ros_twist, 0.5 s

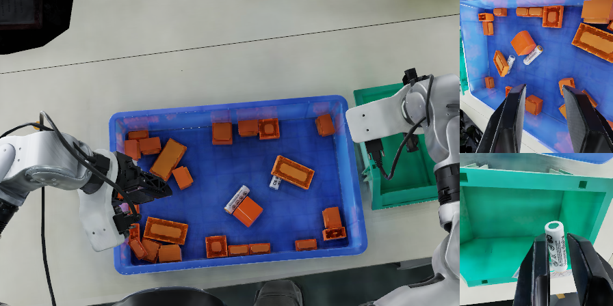R 329 -310 105, 24 0 -97, 95 19 23, 15. L 233 45 139, -14 -59 -79, -4 80 -59, 29. Camera 75 -42 932, 26 -2 -97, -9 -100 0

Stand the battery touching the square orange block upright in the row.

right_twist: {linear: {x: 0.000, y: 0.001, z: 0.000}, angular: {x: 0.00, y: 0.00, z: 0.00}}
right_gripper: {position: 0.000}
left_twist: {linear: {x: -0.016, y: -0.077, z: -0.045}, angular: {x: 0.27, y: -0.40, z: -0.54}}
left_gripper: {position: 0.030}
